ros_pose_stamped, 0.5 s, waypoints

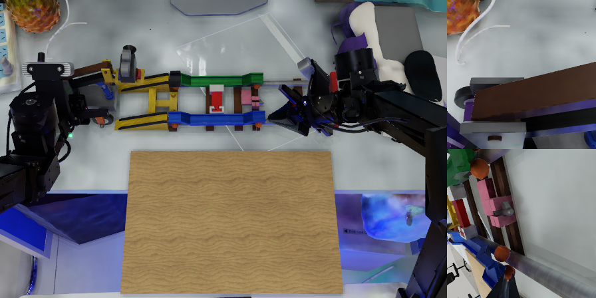R 388 -119 35, 21 73 -65, -19 -62 -76, 0. L 439 261 64, 86 -3 -50, -4 -100 0, 22. Camera -5 -2 855, 37 -2 -93, -4 -100 1
right_pose: {position: {x: 0.3879, y: -0.1189, z: 0.0349}, orientation: {x: -0.898, y: 0.133, z: -0.055, w: 0.416}}
right_gripper: {position: 0.0000}
left_pose: {position: {x: 0.4386, y: 0.2607, z: 0.0636}, orientation: {x: 0.867, y: -0.016, z: 0.499, w: 0.007}}
left_gripper: {position: 0.0217}

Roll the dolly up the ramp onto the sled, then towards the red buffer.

right_pose: {position: {x: 0.3878, y: -0.1125, z: 0.0354}, orientation: {x: -0.898, y: 0.132, z: -0.058, w: 0.417}}
left_pose: {position: {x: 0.4391, y: 0.2609, z: 0.0519}, orientation: {x: 0.864, y: -0.014, z: 0.502, w: 0.011}}
left_gripper: {position: 0.0000}
